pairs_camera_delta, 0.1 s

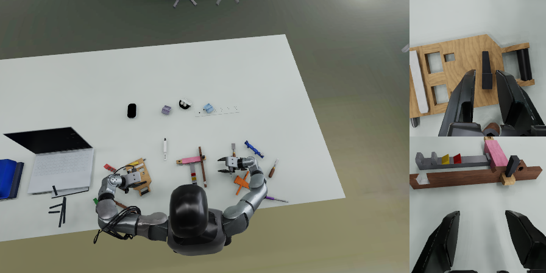R 81 156 1066, -89 15 43, 1 -94 34, 49. L -340 236 1024, 46 21 86, 26 90 -36, 21. Camera 1083, 0 -38 -93

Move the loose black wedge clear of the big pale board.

R: position x=+0 y=+0 z=+0 rotation rx=+0.1 ry=+0.0 rz=-0.1 grip=+1 | L: position x=-4 y=+3 z=-1 rotation rx=-0.5 ry=-0.5 rz=-0.4 grip=+1
